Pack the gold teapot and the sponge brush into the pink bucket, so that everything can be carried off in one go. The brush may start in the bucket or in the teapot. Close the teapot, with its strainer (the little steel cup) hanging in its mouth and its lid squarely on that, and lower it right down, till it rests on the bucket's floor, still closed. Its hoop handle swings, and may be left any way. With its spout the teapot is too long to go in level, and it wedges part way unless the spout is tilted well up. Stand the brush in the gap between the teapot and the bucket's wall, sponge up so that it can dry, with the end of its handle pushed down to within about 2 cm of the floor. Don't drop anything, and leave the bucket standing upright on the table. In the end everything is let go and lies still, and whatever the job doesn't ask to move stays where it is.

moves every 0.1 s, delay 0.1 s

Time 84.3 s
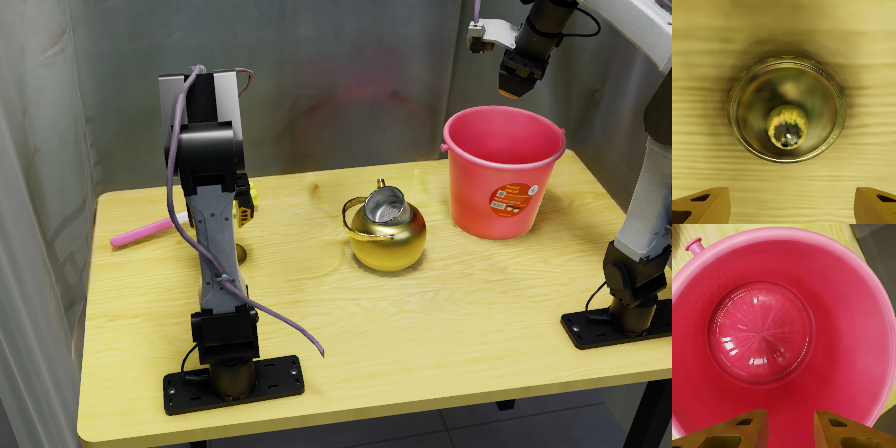C537 R571645530479593531534477591017 L453695501502600499597498524052

L521490498508510497510
L533488496511515496507
L543491492511519494510
L546494490511520492508
L547497490510521492511
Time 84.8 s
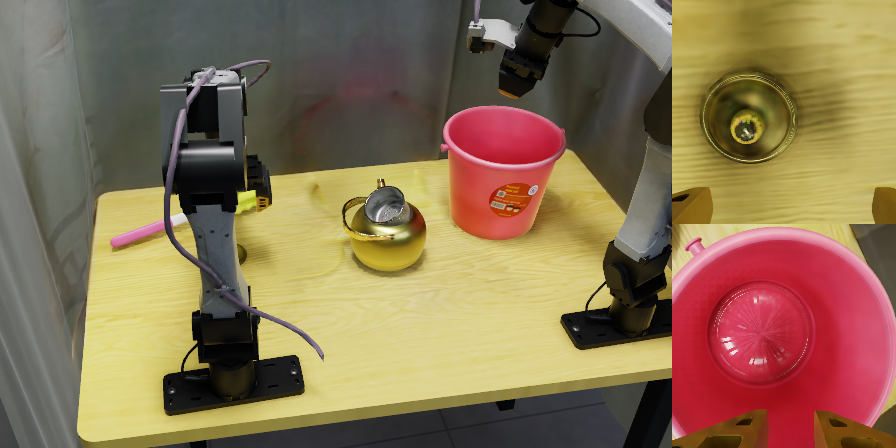C537 R571645530479593531534477591017 L461687503504599517599495511068

L548498489510522492507
L549498489510522492510
L549498488509522493507
L548498488509522493510
L547500488509522494507
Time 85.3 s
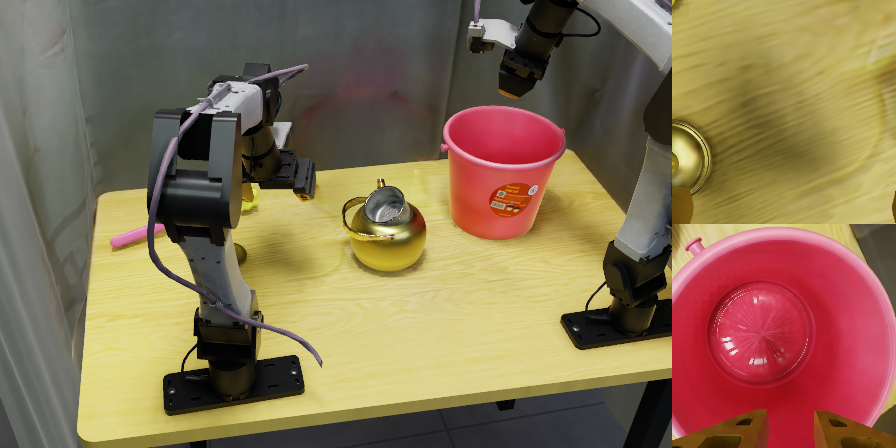C537 R571645530479593531534477591017 L478680503517592535598488482084

L545502488509523494508
L544504487508523495505
L542506487508523496500
L541507487508524496500
L538508487507524496500
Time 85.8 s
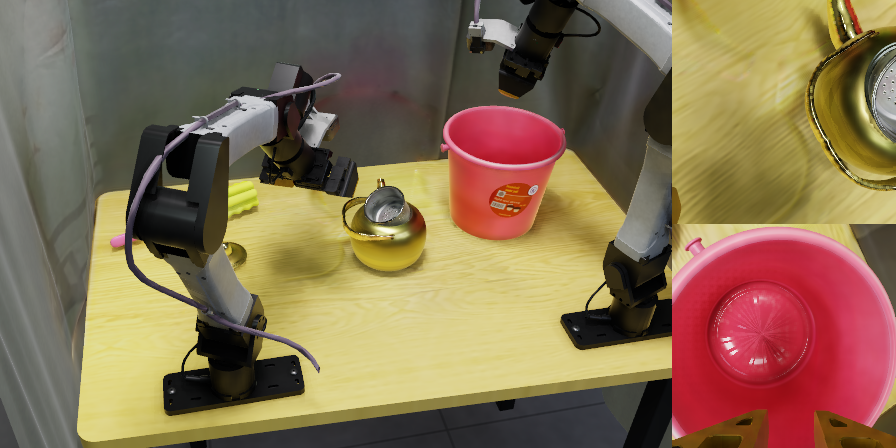C537 R571645530479593531534477591017 L496675503534581547588489455093

L535510487506524497500
L526512487503519498500
L522515487502517499500
L521516488502516498500
L520516488501516498500
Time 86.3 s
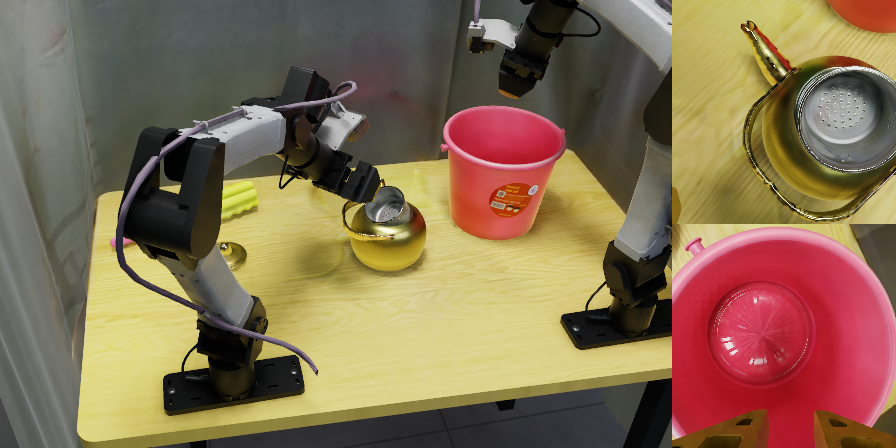C537 R571645530479593531534477591017 L506673503548574548576493436093

L518517488500515499500
L515517488499512500500
L514520489498511500500
L513522490498511500500
L514523490497511500500
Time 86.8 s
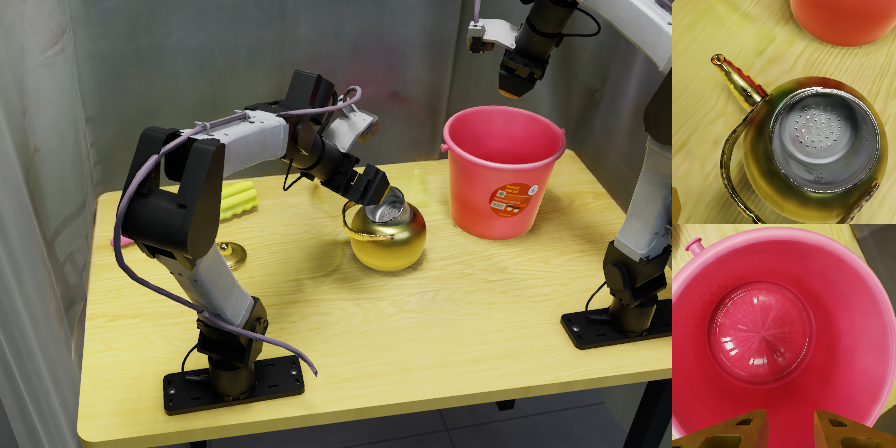C537 R571645530479593531534477591017 L511672503555569548568496427093

L514525489496511500500
L511524489496509501500
L507523489495507501500
L506522489495506501500
L505522490495505501500
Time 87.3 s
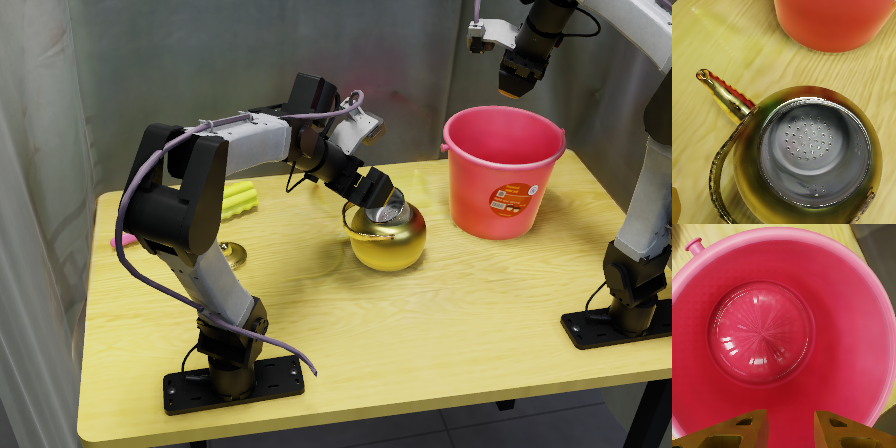C537 R571645530479593531534477591017 L513673503558567546564497423093

L505522490494505501500
L505521490494505501500
L504517491495504501500
L503509494498503501500
L502503497
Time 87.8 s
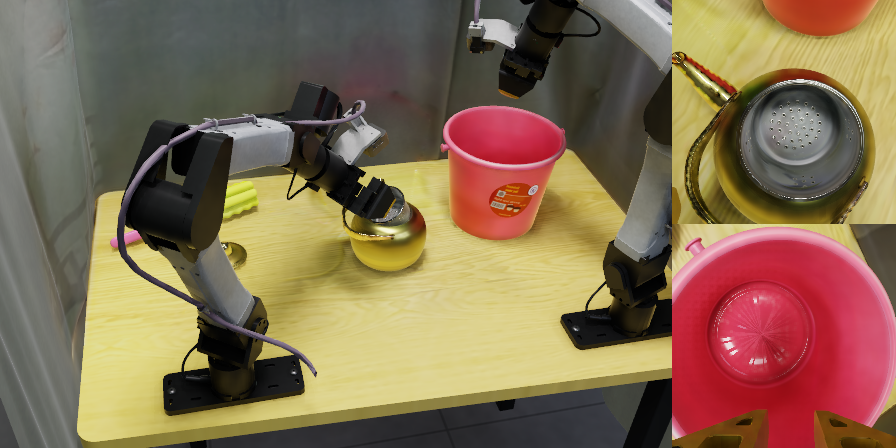C537 R571645530479593531534477591017 L514677501559570541561494421093

hold
hold
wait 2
L502503502499500500500
L504504503
L509509506498500499500
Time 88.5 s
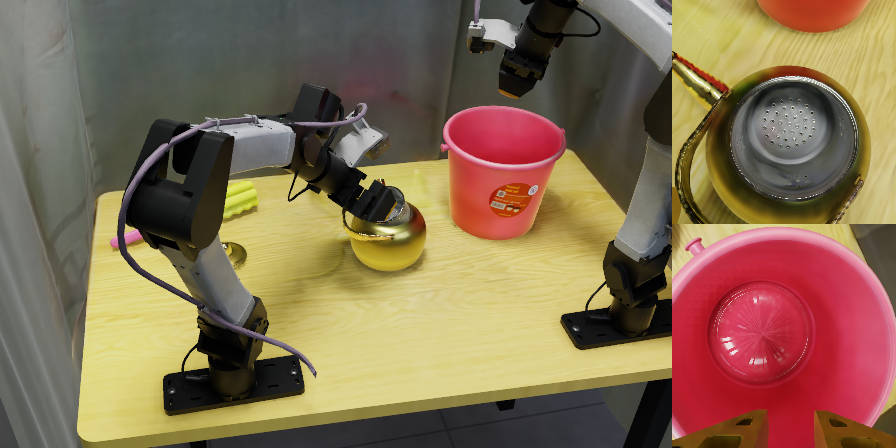C537 R571645530479593531534477591017 L515679500559570540560494420093

L513511508
L513514509497499499500
L512515508497498499500
L510512507497497499500
L508510506498497500500
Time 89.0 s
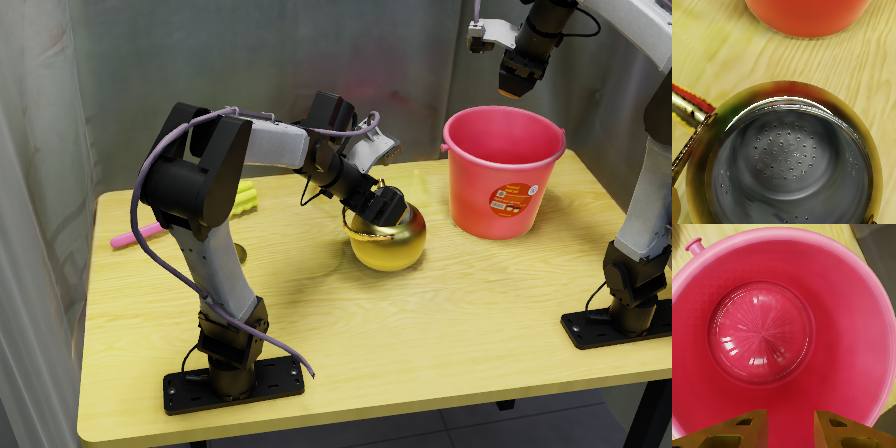C537 R571645530479593531534477591017 L520684504561570538558493419093

L504508505498497500500
L501505505499496500500
L499503504499496500500
L498502503499496501500
L498502503499496501500
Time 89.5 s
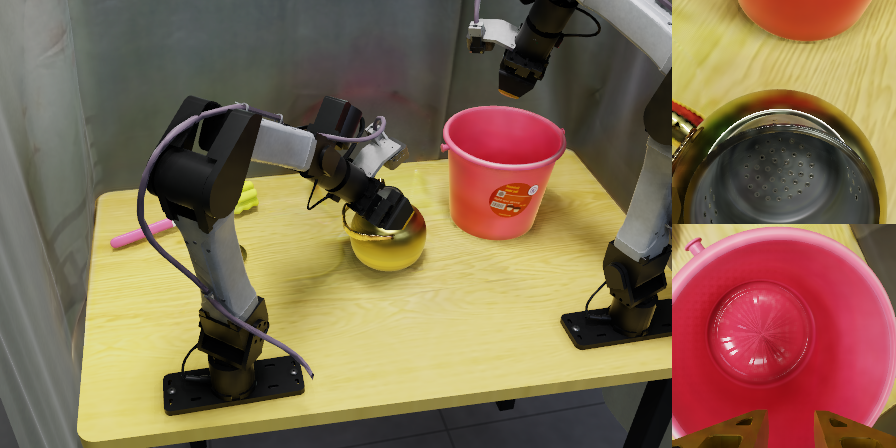C537 R571645530479593531534477591017 L523686504562570537557492419093

L498501503499497501500
L498501503499497500495
L498500503499497500495
L498499503500497500492
L498499503500498500492
